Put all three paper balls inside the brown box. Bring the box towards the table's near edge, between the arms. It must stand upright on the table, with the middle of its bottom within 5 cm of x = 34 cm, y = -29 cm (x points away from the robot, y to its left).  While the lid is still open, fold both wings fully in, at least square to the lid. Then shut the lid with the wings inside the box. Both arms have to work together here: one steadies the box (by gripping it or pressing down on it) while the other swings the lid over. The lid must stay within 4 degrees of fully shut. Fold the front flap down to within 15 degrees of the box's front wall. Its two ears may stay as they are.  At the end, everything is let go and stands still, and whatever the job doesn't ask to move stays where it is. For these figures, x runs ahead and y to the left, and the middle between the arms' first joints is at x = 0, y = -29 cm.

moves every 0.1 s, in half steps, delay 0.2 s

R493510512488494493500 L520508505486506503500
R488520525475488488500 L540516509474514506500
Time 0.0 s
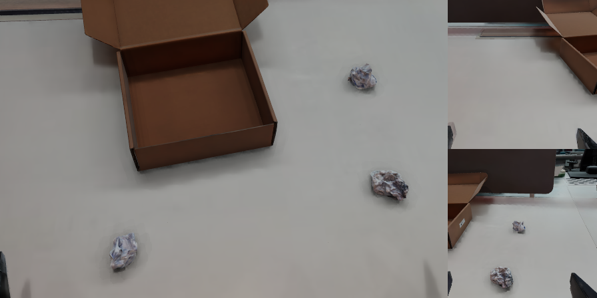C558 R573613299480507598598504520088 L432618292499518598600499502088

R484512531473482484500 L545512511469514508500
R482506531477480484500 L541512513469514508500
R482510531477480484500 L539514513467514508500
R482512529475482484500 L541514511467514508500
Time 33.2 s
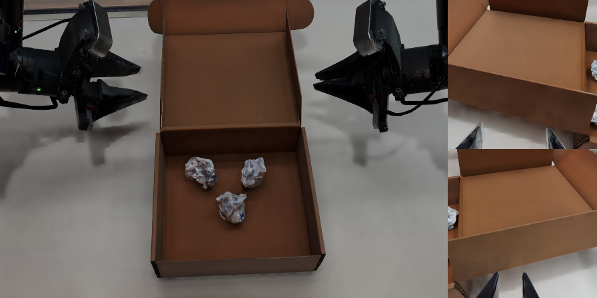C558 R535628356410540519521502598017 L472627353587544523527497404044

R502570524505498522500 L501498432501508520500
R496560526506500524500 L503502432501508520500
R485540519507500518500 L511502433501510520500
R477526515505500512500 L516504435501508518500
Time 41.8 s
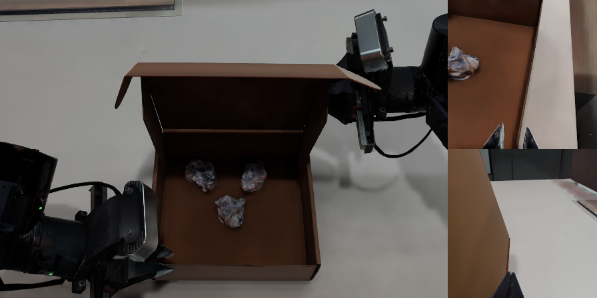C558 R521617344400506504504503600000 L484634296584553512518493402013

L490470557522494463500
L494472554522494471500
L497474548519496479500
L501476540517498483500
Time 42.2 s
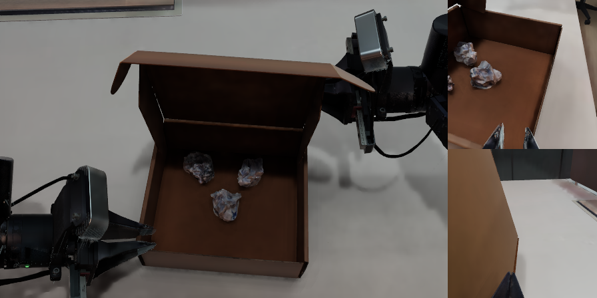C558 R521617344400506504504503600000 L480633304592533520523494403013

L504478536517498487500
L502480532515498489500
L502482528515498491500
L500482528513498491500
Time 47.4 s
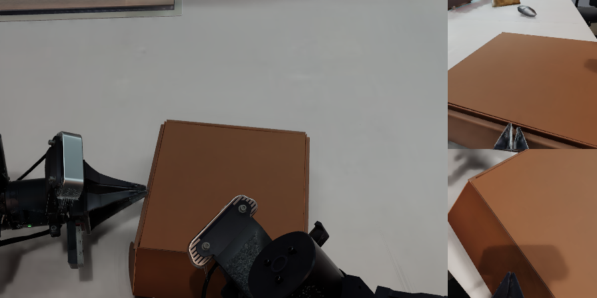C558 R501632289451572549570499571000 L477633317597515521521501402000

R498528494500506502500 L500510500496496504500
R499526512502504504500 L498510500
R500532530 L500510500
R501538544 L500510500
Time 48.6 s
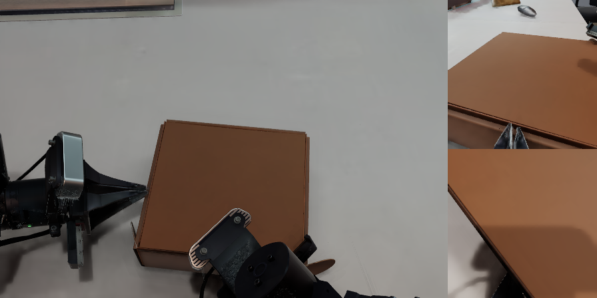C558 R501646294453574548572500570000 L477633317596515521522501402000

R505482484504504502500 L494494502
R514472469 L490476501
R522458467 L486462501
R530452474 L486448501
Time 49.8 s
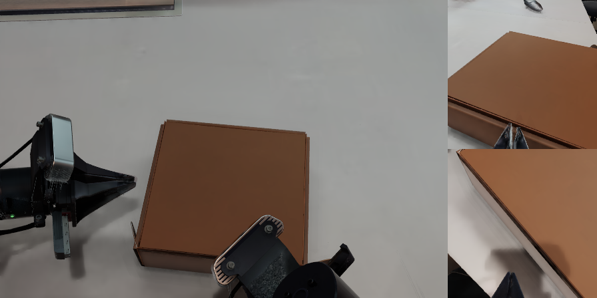C558 R508632287453573550572499569000 L474628318595522524526495404000

R506484500 L500460498513506491500
R504490500 L500464498513506491500
R502494502 L500466498511508491500
R502494502 L502468498511508493500
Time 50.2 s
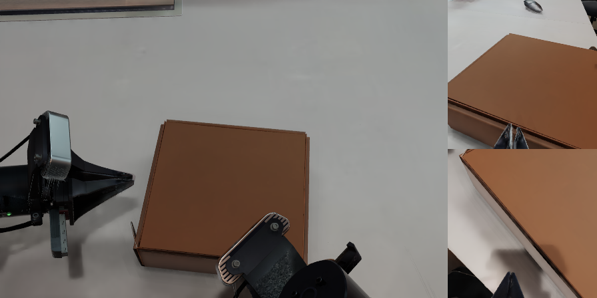C558 R509630286453573550572499569000 L473627318594522524526496404000

R500494504 L502468498511508493500
R500494504 L502470498511506493500
R500496502 L502476498508506495500
L500486500504504496500
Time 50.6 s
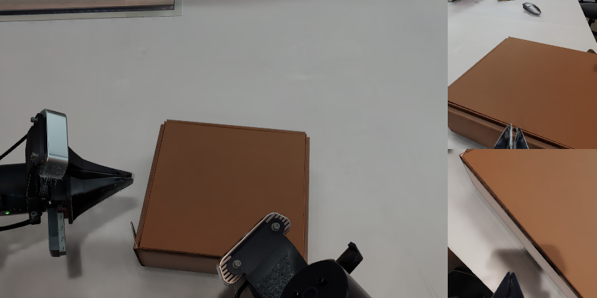C558 R509630286453573550572499569000 L473624318595520523524497403000

L500494500
hold
hold
hold
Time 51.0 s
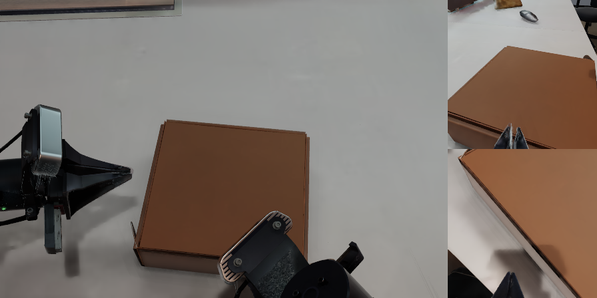C558 R509629287454573550573499568000 L473623318596518522523498403000

R524476496504504504540 L484480493497494510540
R549452491509508509540 L467462486495490520540
R563442488511512509540 L455456483492486528540
R567450486510512505540 L455466479488486531540
R567452486510512505540 L455468477486486531540
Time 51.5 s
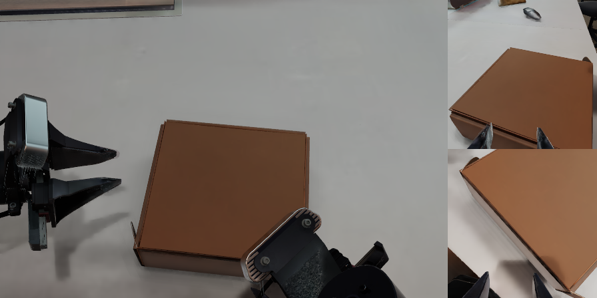C558 R515621286451566557576500565045 L469615316593526526527500404043

R569452487510512505528 L453466479488486531529
R545474491506508502511 L471484484491490521513
R518498495 L489500491493496510500
R504512498496500494500 L496510498496498504500
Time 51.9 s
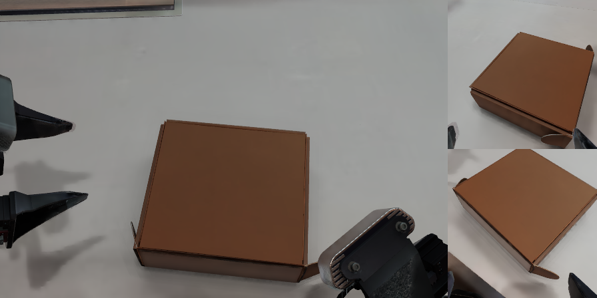C558 R526610284452559565580500560087 L461607313585542532535500406087

R502510498 L496508500
R500506498 L498506500
L498506500
L498506500
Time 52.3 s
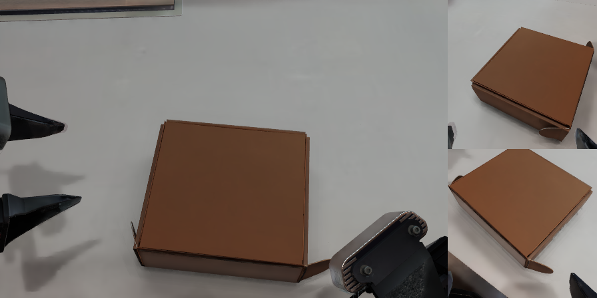C558 R527611283453561564580499560087 L461608313585543531535499406087

L498504500
hold
hold
hold
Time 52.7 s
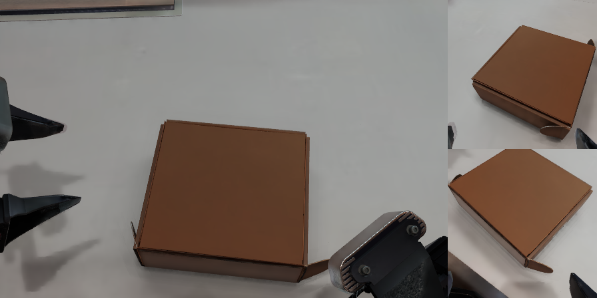C558 R527611283453561564580499560087 L461608313584544532535499407087

hold
hold
hold
hold
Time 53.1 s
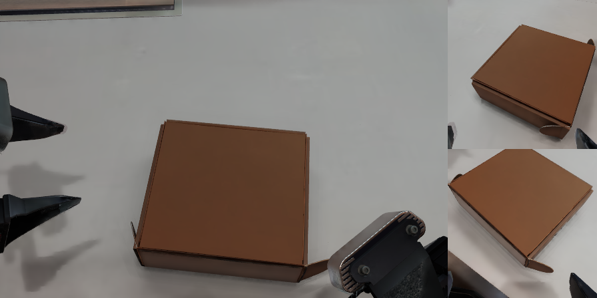C558 R527611283453561564580499560087 L461608313584544531535499407087

hold
hold
hold
hold
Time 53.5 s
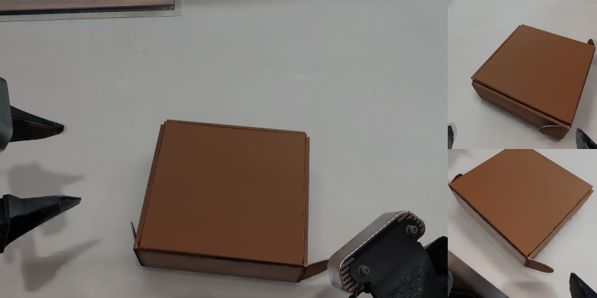C558 R527611283453561564580499560087 L461608313584544531535499406087

hold
hold
hold
hold
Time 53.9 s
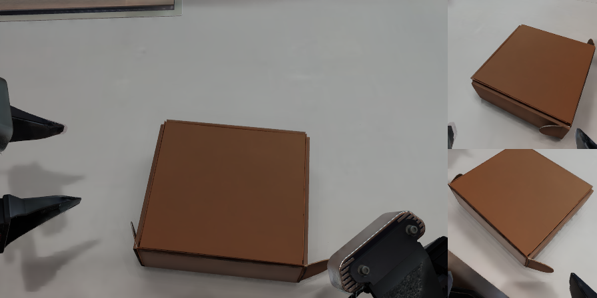C558 R527611283453561564580499560087 L461608313584544531535499406087

done
